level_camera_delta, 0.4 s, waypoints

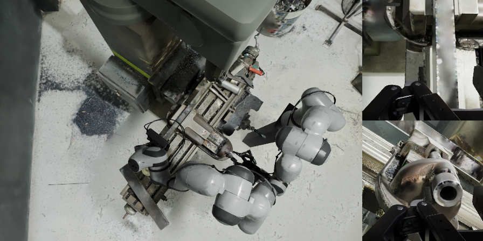R 329 1395 34, -79 0 61, 51 -54 66, 48. L -104 1321 138, 35 82 45, 79 0 -61, 53. Camera 1410, 0 98 18, 100 0 0

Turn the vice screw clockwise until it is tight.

R479501516538500470501 L500500500500500500501
